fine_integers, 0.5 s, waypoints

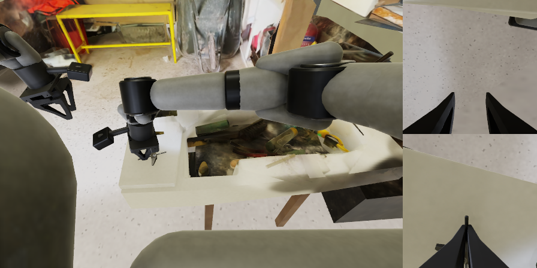R 403 217 -90, -6 13 -99, 94 34 -1, 2. L 461 397 26, 3 -17 -99, -99 -17 0, 33. Base. Camera 64 59 352, 69 0 -72, -1 -100 0
40262,21745,-8988,-17402,-24679,-1114,247,46090,39699,2559,23128,-19446,1946,3292,0,0,0

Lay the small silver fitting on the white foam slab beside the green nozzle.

40056,22049,-8942,-17277,-24723,-1216,2606,46106,39693,2558,23138,-19459,1953,3370,-2,0,3
